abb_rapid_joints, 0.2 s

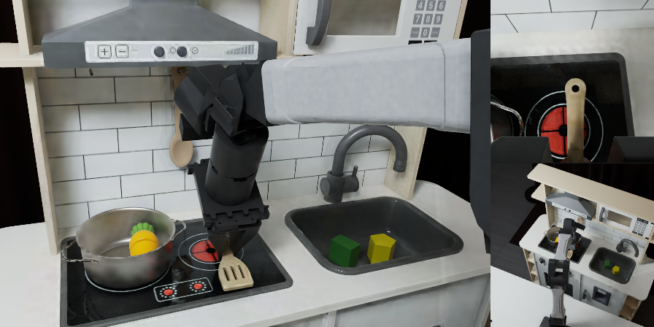R joints 17 110 97 -50 12 20, 425 107 83, 48 -7 -87, -12 -99 2, 13. Camera -28 300 417, 83 -39 -39, -41 -91 5
MoveAbsJ [16.8,110.3,97.3,-49.9,12.0,20.3], vmax, fine, tool0;
g_MoveTo 13.4;

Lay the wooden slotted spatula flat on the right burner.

MoveAbsJ [16.6,111.0,97.6,-50.0,11.4,20.8], vmax, fine, tool0;
g_MoveTo 0.0;
